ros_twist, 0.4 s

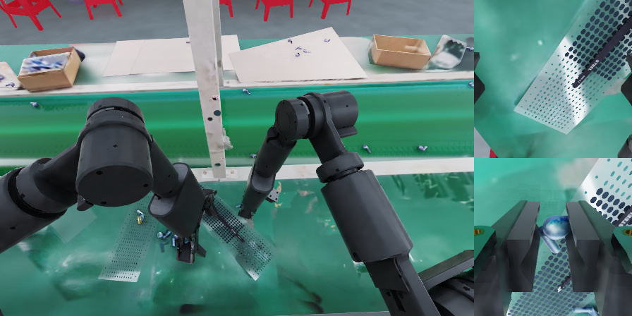R 557 -59 48, 6 16 -99, -97 24 -2, 15. L 472 28 94, -4 -19 -98, 98 -22 0, 76. Base. Camera 308 -44 613, 58 1 -81, 1 -100 -1

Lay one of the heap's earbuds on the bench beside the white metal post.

right_twist: {linear: {x: 0.147, y: -0.089, z: -0.029}, angular: {x: 0.03, y: -0.02, z: 0.02}}
right_gripper: {position: 0.011}
left_twist: {linear: {x: 0.000, y: 0.000, z: 0.000}, angular: {x: 0.00, y: 0.00, z: 0.00}}
left_gripper: {position: 0.078}
cmd_vel: {linear: {x: 0.000, y: 0.000}, angular: {z: 0.000}}
